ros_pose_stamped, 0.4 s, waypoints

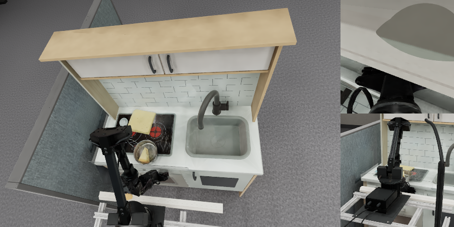R 175 -32 4, 52 -30 -80, -3 93 -37, 41. Camera 8 -250 828, 47 23 -85, 14 -97 -19
pose: {position: {x: 0.1748, y: -0.0323, z: 0.0044}, orientation: {x: -0.066, y: 0.947, z: -0.175, w: 0.260}}
gripper: {position: 0.0409}

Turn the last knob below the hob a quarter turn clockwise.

pose: {position: {x: 0.1772, y: -0.0371, z: 0.0059}, orientation: {x: -0.018, y: 0.964, z: -0.033, w: 0.263}}
gripper: {position: 0.0000}
